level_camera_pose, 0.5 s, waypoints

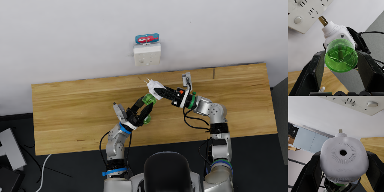R 43 1243 311, -93 -7 35, 7 93 37, 55. L 11 1260 271, 64 -33 70, 39 -65 -66, 45. Camera 1481, 0 97 22, 100 0 0
R511811328407493535507593537055 L503815318564467570539435434045

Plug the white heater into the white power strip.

R510810327406492533506593537014 L503814318563468571577541451039
